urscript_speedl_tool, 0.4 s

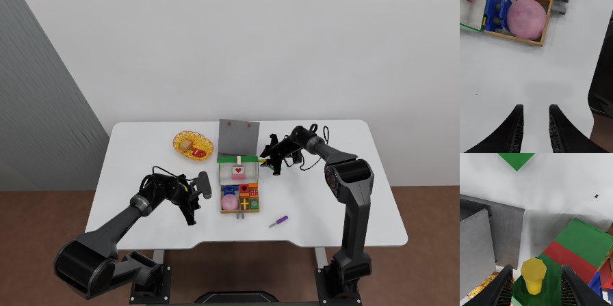R 132 930 564, -50 86 13, 2 16 -99, 32. L -110 862 359, 30 94 18, 26 10 -96, 20. Camera 1027, 0 84 54, 100 0 0

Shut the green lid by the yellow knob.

speedl(in_tool([0.000, 0.001, 0.014, 0.00, 0.00, 0.00]), a=5) # right
rq_move(177) # right
speedl(in_tool([0.000, 0.000, 0.000, 0.00, 0.00, 0.00]), a=5) # left
rq_move(203) # left
